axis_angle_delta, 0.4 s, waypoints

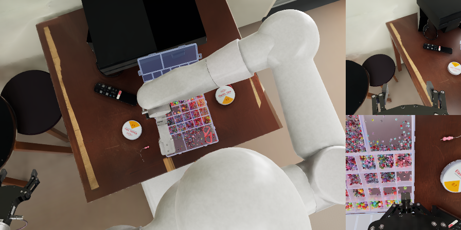R 314 40 42, 0 0 -100, 8 100 0, 0. L 256 433 284, 75 -30 -59, -37 -93 -1, 71. Camera 132 61 1108, 15 -6 -99, -36 -93 0

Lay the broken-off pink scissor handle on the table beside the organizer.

right position: -2.7 -6.6 -0.6; rotation: 0.10 0.45 -0.89 20.7
